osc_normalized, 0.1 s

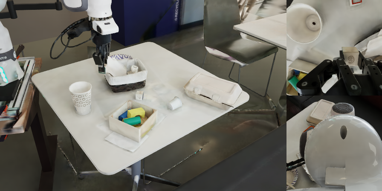R 438 -195 157, -2 1 -100, 39 92 1, 31. Camera 428 -1177 684, 15 81 -57, 99 -17 1

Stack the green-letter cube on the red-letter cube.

[-0.073, 0.056, 0.016, 0.001, 0.001, 0.021, 1.00]
